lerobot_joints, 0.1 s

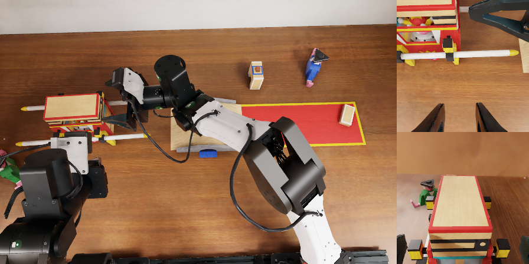R joints 40 132 93 24 -49 -14, 388 234 188, 2 99 -16, 100 -1 4, 93. L joints 0 41 41 -47 -1 0, 234 254 199, 67 1 -75, 2 -100 0, 26. Camera 66 30 793, 36 -1 -93, -3 -100 0
{"right_j1.pos": 39.6, "right_j2.pos": 131.6, "right_j3.pos": 92.9, "right_j4.pos": 24.4, "right_j5.pos": -48.8, "right_j6.pos": -14.1, "right_grip.pos": 99, "left_j1.pos": -0.3, "left_j2.pos": 40.7, "left_j3.pos": 41.4, "left_j4.pos": -47.4, "left_j5.pos": -0.6, "left_j6.pos": -0.4, "left_grip.pos": 28}

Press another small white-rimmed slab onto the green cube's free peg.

{"right_j1.pos": 38.3, "right_j2.pos": 129.0, "right_j3.pos": 92.5, "right_j4.pos": 24.7, "right_j5.pos": -53.4, "right_j6.pos": -11.9, "right_grip.pos": 100, "left_j1.pos": -0.3, "left_j2.pos": 40.7, "left_j3.pos": 41.4, "left_j4.pos": -47.4, "left_j5.pos": -0.6, "left_j6.pos": -0.4, "left_grip.pos": 29}
